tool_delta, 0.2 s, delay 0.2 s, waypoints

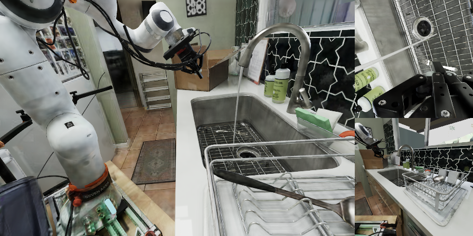R 89 170 781, 47 87 -15, -81 49 32, 0. Camera 626, -5 43 90, 99 12 0

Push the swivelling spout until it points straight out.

R454448504516492488500
